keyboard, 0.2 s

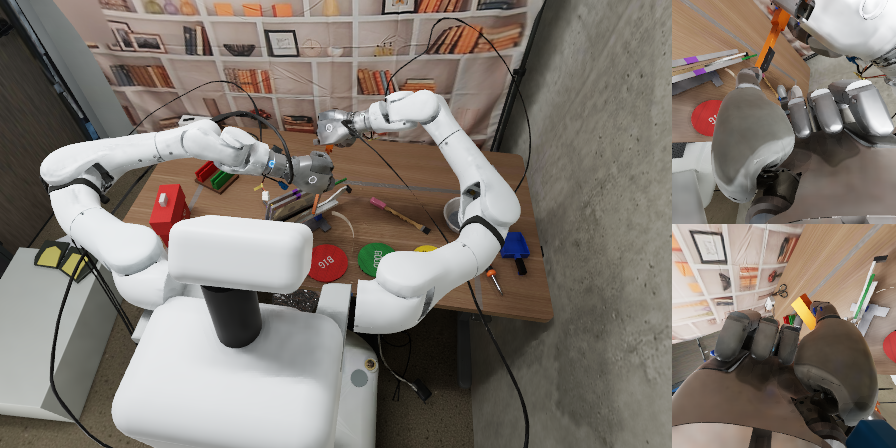R -17 759 887, 1 70 71, 97 16 -18, 17, tips -60 -153 228, -58 -180 229, -31 -148 132, -10 -150 128, 9 -157 121. L -46 754 753, 15 47 87, 98 4 -19, 34, tips -60 149 218, -60 195 219, -28 156 122, -8 158 118, 12 163 109. Camera 1106, 0 79 61, 100 0 0

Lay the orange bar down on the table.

R> x17 L> d1 f1 s1 x1
